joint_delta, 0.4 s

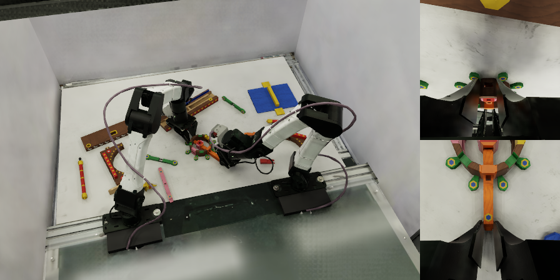R joints 63 80 23 9 19 19, 172 -64 19, 57 41 -71, 60 -80 1, 14. L joints -34 129 97 -60 4 -70, 314 43 19, -7 -4 -100, 60 -80 -1, 26. Camera -595 162 1148, 61 -14 -78, -22 -98 0

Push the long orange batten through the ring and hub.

R479537537506487492498 L502498500502499501499
